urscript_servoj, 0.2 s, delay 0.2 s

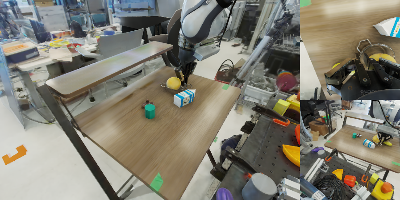R joints -13 51 5 -93 -7 144 -6, 671 -107 31, 0 1 -100, -2 100 1, 19. Camera 306 467 401, 58 -57 -58, -69 -72 1
servoj([-0.2300, 0.8925, 0.0802, -1.6168, -0.1197, 2.5051, -0.1001])
rq_move(200)

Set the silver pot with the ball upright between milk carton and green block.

servoj([-0.2248, 0.9158, 0.0698, -1.5813, -0.1245, 2.4976, -0.0938])
